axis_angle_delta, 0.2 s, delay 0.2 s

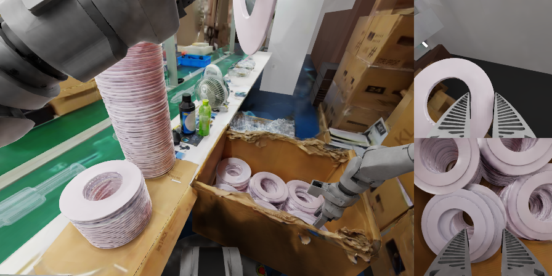R 263 -458 -178, 3 5 -100, 78 -62 0, 75. L 138 -24 627, 32 -83 45, -85 -4 52, 50. Base. Camera -113 25 543, 81 -1 -59, 0 -100 2

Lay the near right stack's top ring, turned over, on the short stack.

right position: 0.0 0.0 0.0; gripper: 7.6
left position: -7.7 -3.7 -9.0; rotation: 0.74 -0.60 -0.31 27.1; gripper: 3.9
base: 0.0 0.0 0.0
